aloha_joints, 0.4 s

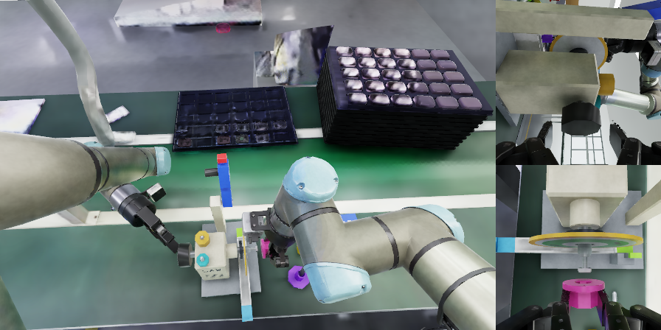R joints 100 -109 137 -118 -82 98, 271 -37 132, -2 14 -99, 100 4 -1, 31. L joints 90 -55 107 -50 -136 -89, 293 202 124, -68 -73 3, 4 1 100, 66. Camera 86 26 770, 56 -3 -83, -5 -100 0
[1.577, -0.966, 1.873, -0.874, -2.382, -1.551, 0.75, 1.750, -1.908, 2.388, -2.058, -1.431, 1.717, 0.35]

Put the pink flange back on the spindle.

[1.577, -0.966, 1.873, -0.873, -2.382, -1.551, 0.75, 1.774, -1.900, 2.386, -2.080, -1.433, 1.753, 0.00]
